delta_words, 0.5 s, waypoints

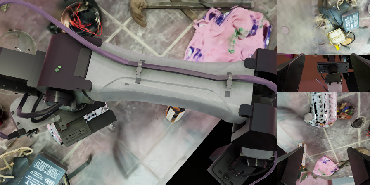R -95 596 151, -16 99 3, -48 -10 87, 87. L -277 454 -105, -31 90 32, 72 0 70, 87. Camera 764, 0 96 26, 100 0 0

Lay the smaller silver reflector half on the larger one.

R right 1 down 1 away 3 ccw 1 L right 0
